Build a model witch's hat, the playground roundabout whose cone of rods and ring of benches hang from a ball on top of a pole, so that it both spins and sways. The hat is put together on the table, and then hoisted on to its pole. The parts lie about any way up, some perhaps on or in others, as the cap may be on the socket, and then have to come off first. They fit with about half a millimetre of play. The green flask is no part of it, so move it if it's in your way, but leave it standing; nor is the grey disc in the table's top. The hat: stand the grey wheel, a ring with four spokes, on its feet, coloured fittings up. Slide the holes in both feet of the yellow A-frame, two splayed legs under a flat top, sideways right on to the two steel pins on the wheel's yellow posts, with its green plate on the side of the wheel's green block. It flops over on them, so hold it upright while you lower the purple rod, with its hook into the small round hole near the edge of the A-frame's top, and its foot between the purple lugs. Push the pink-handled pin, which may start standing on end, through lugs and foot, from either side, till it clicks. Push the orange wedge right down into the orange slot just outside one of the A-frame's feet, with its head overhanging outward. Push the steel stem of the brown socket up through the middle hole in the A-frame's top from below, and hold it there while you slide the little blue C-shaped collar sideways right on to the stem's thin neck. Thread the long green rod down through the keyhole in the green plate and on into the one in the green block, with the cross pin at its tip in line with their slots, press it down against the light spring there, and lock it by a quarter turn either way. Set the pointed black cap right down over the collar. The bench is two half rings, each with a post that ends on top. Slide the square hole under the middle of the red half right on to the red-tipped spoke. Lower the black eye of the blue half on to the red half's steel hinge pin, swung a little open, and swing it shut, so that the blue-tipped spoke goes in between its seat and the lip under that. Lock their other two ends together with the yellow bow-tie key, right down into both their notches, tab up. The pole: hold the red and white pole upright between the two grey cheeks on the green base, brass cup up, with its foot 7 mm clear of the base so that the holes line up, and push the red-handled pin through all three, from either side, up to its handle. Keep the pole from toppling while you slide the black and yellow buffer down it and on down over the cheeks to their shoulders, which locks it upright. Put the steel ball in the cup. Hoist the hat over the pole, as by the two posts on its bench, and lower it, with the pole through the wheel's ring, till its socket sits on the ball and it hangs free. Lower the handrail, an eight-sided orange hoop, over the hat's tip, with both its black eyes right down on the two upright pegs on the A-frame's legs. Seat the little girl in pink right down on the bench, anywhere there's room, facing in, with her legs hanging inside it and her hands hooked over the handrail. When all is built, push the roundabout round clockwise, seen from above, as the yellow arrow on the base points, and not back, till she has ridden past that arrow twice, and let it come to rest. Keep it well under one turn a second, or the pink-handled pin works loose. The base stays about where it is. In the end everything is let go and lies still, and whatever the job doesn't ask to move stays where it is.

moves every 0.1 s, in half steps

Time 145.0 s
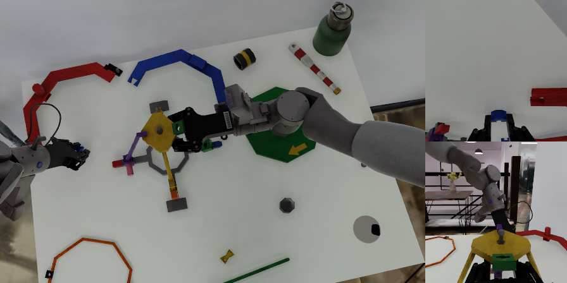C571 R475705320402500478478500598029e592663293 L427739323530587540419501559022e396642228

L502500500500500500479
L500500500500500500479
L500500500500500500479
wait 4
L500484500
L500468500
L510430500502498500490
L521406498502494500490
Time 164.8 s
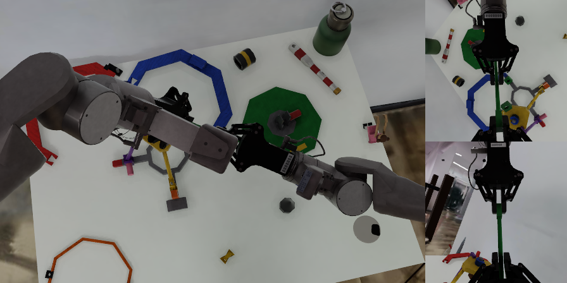C571 R502678314409475532539463584011e629657272 L492665312537590522461537415009e411601237

R500500500500500500505
hold
hold
hold
R504498499
R509498498
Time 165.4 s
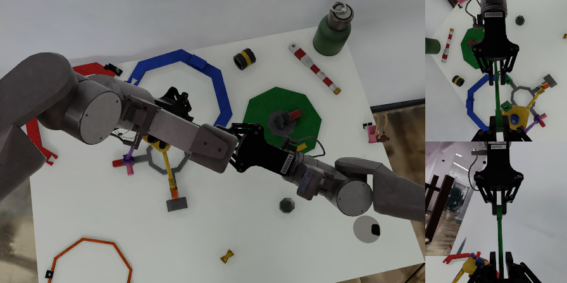C571 R502678313409475531539463584014e629657272 L491665312537590522462537415009e411601237

R519494496500502500504
R525492495
R519496496
R515498497
R515496495
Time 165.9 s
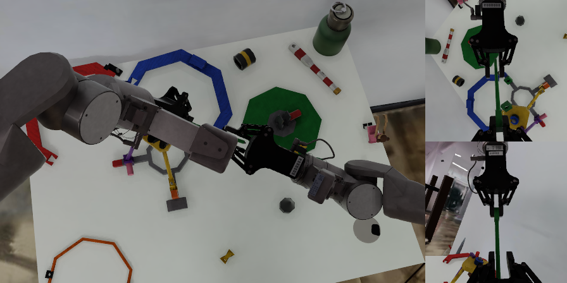C571 R506676312409474532540463584017e632655269 L492665312537590522462537415009e411601237

R517496495
R515496497
R515498497
R515498497
R513498496
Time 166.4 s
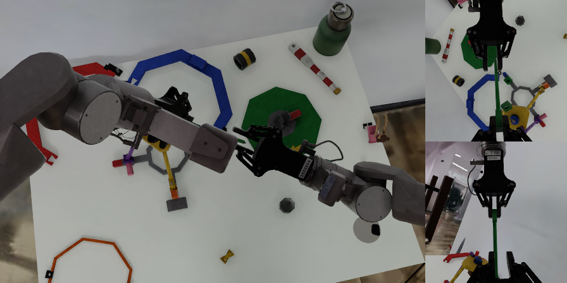C571 R509675311409474532540463584017e634653267 L492665312537590522462537415009e411601237

R509498498
R504500499
hold
hold
L493496503504506503492
L487492506507512505492
